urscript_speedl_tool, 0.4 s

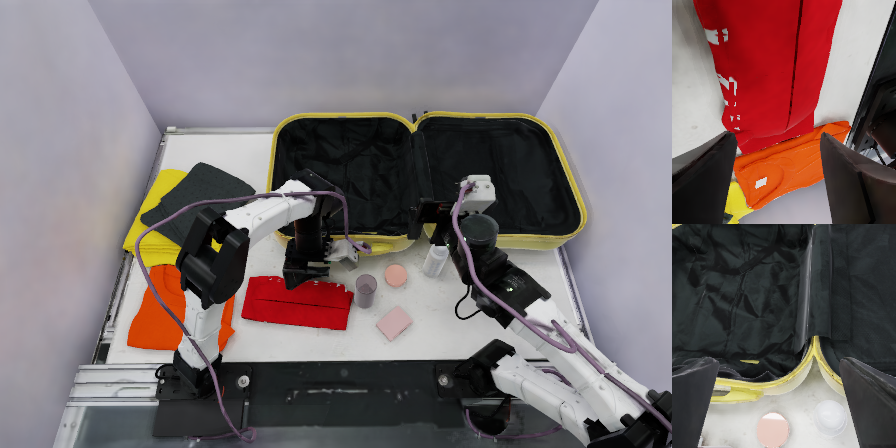R 195 699 459, -14 22 97, 98 17 11, 90. L -105 870 393, -2 93 -37, -4 -38 -93, 64. Camera 964, -1 85 52, 100 1 0

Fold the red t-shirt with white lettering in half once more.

speedl(in_tool([0.000, 0.000, 0.000, 0.00, 0.00, 0.00]), a=5) # right
rq_move(2) # right
speedl(in_tool([0.001, 0.032, -0.094, 0.30, 0.24, 0.02]), a=5) # left
rq_move(29) # left
